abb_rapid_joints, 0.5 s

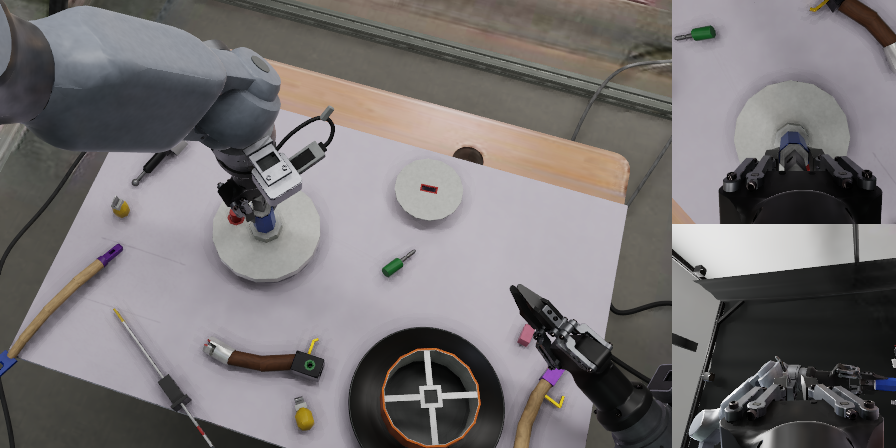R joints -29 43 -52 69 125 -25 -75, 453 -95 208, 40 85 35, 12 33 -94, 16. L joints -48 -63 127 -84 -29 -4 36, 498 252 91, 1 0 -100, -80 60 -1, 30. Camera 156 30 983, 37 12 -92, 32 -95 0
T_ROB_R: MoveAbsJ [-29.0,43.0,-51.8,68.7,124.8,-25.2,-75.2], vmax, fine, tool0;
T_ROB_R: g_MoveTo 16.3;
T_ROB_L: MoveAbsJ [-48.0,-63.1,127.1,-83.9,-29.2,-4.0,36.4], vmax, fine, tool0;
T_ROB_L: g_MoveTo 30.4;

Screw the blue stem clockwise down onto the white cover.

T_ROB_R: g_MoveTo 16.7;
T_ROB_L: MoveAbsJ [-48.4,-64.5,129.2,-83.7,-5.4,-21.6,28.5], vmax, fine, tool0;
T_ROB_L: g_MoveTo 0.3;
